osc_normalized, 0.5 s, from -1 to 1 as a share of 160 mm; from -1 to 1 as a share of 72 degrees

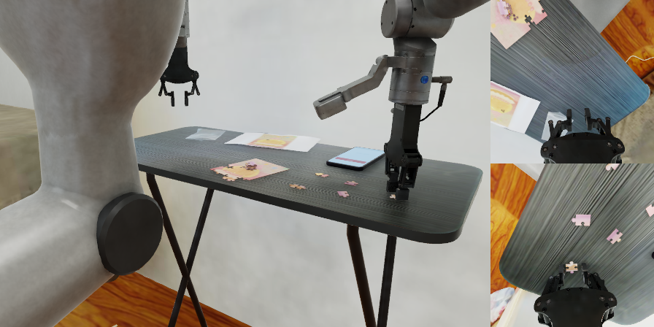R 354 -294 20, 0 1 -100, 79 61 1, 31. L 380 211 120, 0 0 -100, -71 71 0, 23. Camera -292 -451 238, 78 56 -28, 58 -82 0

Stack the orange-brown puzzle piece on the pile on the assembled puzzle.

[0.002, 0.000, -0.034, 0.000, 0.000, 0.000, 0.16, 0.000, 0.000, 0.000, 0.000, 0.000, 0.000, 0.36]
